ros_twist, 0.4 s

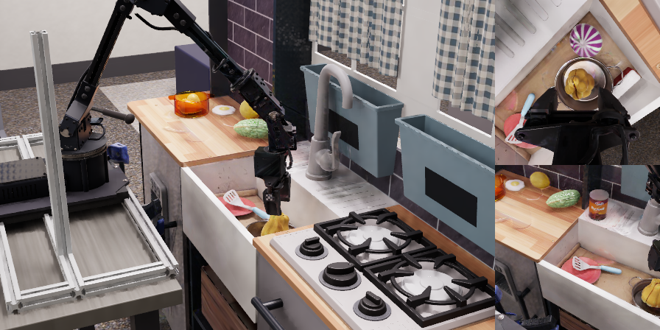R 302 -156 145, 5 -4 -100, -67 -74 0, 53. Camera -195 -1134 697, 37 83 -41, 91 -41 0

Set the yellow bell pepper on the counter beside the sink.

twist: {linear: {x: 0.004, y: -0.008, z: -0.029}, angular: {x: 0.07, y: 0.11, z: -0.06}}
gripper: {position: 0.053}
